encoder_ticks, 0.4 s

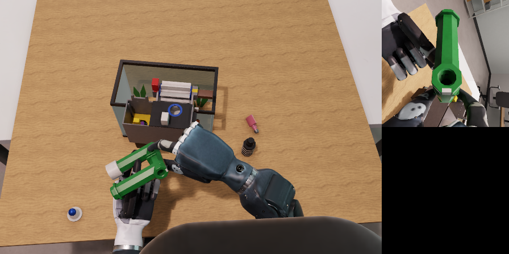R joints -30 0 16 -30 -47 -2 42, 365 90 272, 28 80 -53, 43 39 81, 24, tips 11 95 173, 12 139 182, -3 97 122, -22 100 124, -41 101 123. L joints -1 11 -31 -40 -57 -6 45, 370 123 257, 60 -34 72, 80 24 -55, 23, tips -10 97 174, -10 140 186, 4 98 123, 23 100 124, 41 103 123. Camera 109 34 886, 45 -2 -89, -5 -100 0
1710,2049,2235,1702,1516,2027,2525,24,11,95,173,12,139,182,-3,97,122,-22,100,124,-41,101,123,2039,2177,1698,1588,1404,1982,2557,23,-10,97,174,-10,140,186,4,98,123,23,100,124,41,103,123

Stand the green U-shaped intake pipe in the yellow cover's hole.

1711,2051,2236,1701,1511,2027,2525,0,11,95,173,12,138,182,-3,97,122,-22,100,124,-41,101,123,2039,2177,1698,1588,1404,1982,2557,44,-10,97,174,-10,140,186,4,98,123,23,100,124,41,103,123
